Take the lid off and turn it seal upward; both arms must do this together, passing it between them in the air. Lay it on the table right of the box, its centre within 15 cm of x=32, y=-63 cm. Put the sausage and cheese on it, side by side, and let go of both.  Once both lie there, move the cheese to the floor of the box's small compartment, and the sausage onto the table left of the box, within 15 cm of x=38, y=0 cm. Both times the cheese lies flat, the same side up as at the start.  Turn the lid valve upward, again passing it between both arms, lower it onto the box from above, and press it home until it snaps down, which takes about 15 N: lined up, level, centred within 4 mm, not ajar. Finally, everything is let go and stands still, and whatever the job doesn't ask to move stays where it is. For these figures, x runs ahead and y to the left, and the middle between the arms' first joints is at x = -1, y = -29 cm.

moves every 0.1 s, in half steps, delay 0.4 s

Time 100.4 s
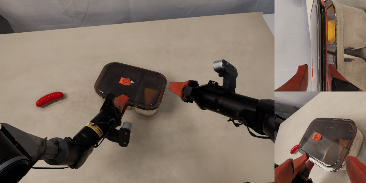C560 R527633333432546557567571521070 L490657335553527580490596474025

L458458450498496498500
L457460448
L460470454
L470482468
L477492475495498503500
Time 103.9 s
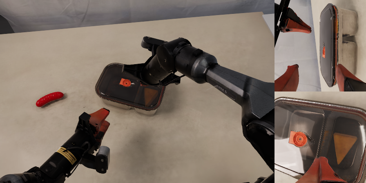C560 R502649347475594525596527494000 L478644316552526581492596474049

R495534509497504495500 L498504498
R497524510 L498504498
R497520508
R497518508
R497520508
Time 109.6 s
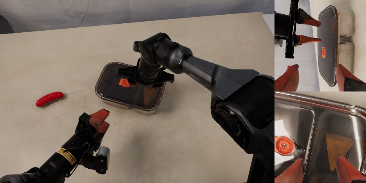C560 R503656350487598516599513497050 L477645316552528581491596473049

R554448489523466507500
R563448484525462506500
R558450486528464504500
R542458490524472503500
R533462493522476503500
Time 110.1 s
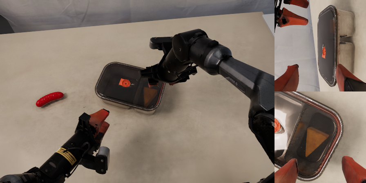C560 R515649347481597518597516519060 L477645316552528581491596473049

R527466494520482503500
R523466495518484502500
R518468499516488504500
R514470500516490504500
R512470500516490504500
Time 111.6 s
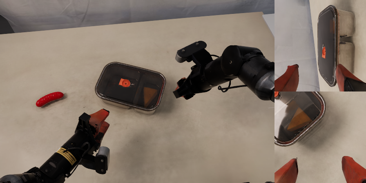C560 R533642339472592528583508555060 L477645316552528581491596473049

R499476506508500503500
R499476506508502503500
R497476506508502503500
R497476506508502503500
R497476506508500503500
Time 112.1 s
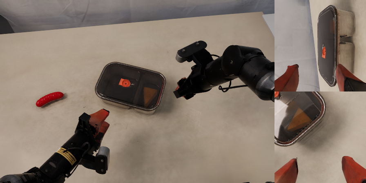C560 R533642339471591529583508556060 L477645316552528581491596473049

R499476506508500503500
R499476506508500503500
R499476506508500503500
R497476506508500503500
R497476506508500503500
R499476506508500503500
R499476506508500503500
R497476506508500503500
R499476506508500503500
R499476506508500503500
R497476506508500503500
R499476506508500503500
R499476506508500503500
R499476506508500503500
R497476506508500503500
R497476506508500503500
R499480506506500503500
R499482506
R499484506
R497484506
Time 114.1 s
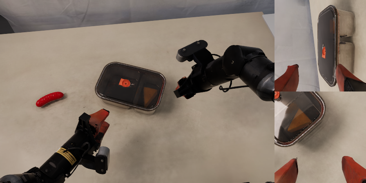C560 R534641339471591530583508556060 L477645316552528581491596473049

done
